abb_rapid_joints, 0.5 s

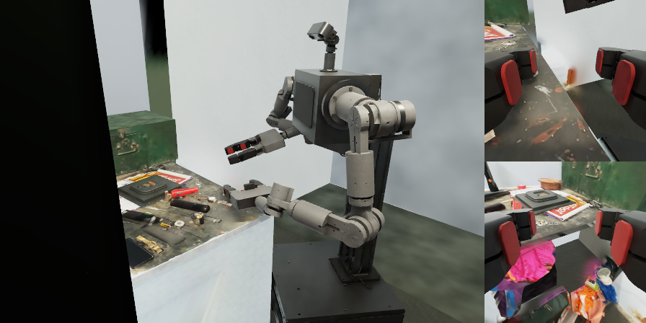R joints -90 42 132 123 -101 -122 -79, 364 -358 117, 95 5 -31, 7 -100 6, 106. L joints -85 -80 141 -101 -66 31 63, 332 -139 34, 16 -96 -22, -98 -17 3, 106. Camera 459 1214 656, -10 -93 -34, -99 10 0
T_ROB_R: MoveAbsJ [-90.3,41.7,132.2,123.4,-100.7,-122.0,-78.8], vmax, fine, tool0;
T_ROB_R: g_MoveTo 106.0;
T_ROB_L: MoveAbsJ [-85.0,-80.1,140.8,-101.3,-66.3,31.5,62.9], vmax, fine, tool0;
T_ROB_L: g_MoveTo 106.0;

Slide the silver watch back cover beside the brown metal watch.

T_ROB_R: g_MoveTo 105.8;
T_ROB_L: MoveAbsJ [-85.1,-80.2,140.6,-100.5,-67.4,31.6,64.2], vmax, fine, tool0;
